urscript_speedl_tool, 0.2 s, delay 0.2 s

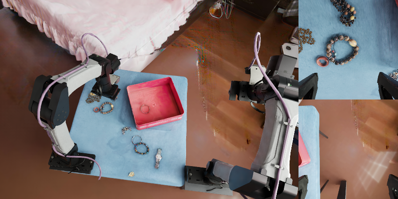R 371 597 342, 7 88 47, 99 -1 -13, 90. L -187 806 430, -4 100 -7, 94 2 -35, 69. Camera 908, 2 89 46, 100 -2 0

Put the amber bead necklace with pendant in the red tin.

speedl(in_tool([0.000, 0.000, 0.000, 0.00, 0.00, 0.00]), a=5) # right
rq_move(0) # right
speedl(in_tool([-0.047, -0.152, 0.095, -0.01, -0.01, 0.05]), a=5) # left
rq_move(60) # left
